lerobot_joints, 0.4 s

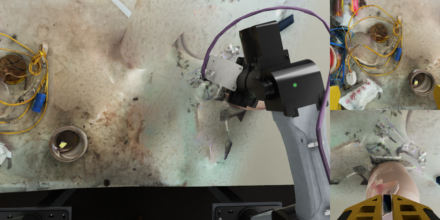R joints 15 113 115 -86 0 -58, 377 -209 199, 12 3 -99, 95 -29 10, 6. L joints 12 78 98 -82 7 11, 282 347 308, 48 -2 -88, -3 -100 1, 93. Camera 299 6 860, 2 -8 -100, 0 -100 8
{"right_j1.pos": 14.9, "right_j2.pos": 112.6, "right_j3.pos": 115.3, "right_j4.pos": -86.1, "right_j5.pos": 0.1, "right_j6.pos": -58.0, "right_grip.pos": 6, "left_j1.pos": 12.0, "left_j2.pos": 77.7, "left_j3.pos": 97.8, "left_j4.pos": -82.2, "left_j5.pos": 7.1, "left_j6.pos": 11.4, "left_grip.pos": 100}

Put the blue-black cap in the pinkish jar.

{"right_j1.pos": 2.1, "right_j2.pos": 109.2, "right_j3.pos": 110.7, "right_j4.pos": -85.4, "right_j5.pos": 0.0, "right_j6.pos": -58.2, "right_grip.pos": 0, "left_j1.pos": 12.0, "left_j2.pos": 77.7, "left_j3.pos": 97.8, "left_j4.pos": -82.2, "left_j5.pos": 7.1, "left_j6.pos": 11.4, "left_grip.pos": 100}
